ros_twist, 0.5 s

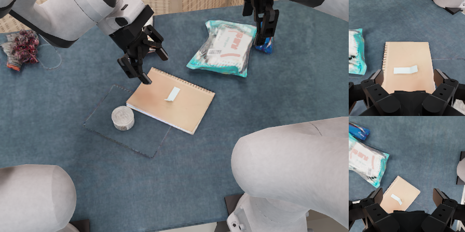R 326 -256 303, -1 0 -100, -100 0 1, 85. L 395 -49 117, -39 -51 -77, -80 60 0, 85. Camera -200 5 852, 52 -9 -85, -17 -99 0

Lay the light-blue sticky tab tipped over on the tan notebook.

right_twist: {linear: {x: 0.000, y: 0.000, z: 0.000}, angular: {x: 0.00, y: 0.00, z: 0.00}}
right_gripper: {position: 0.085}
left_twist: {linear: {x: 0.000, y: -0.001, z: 0.001}, angular: {x: 0.00, y: 0.00, z: 0.00}}
left_gripper: {position: 0.085}
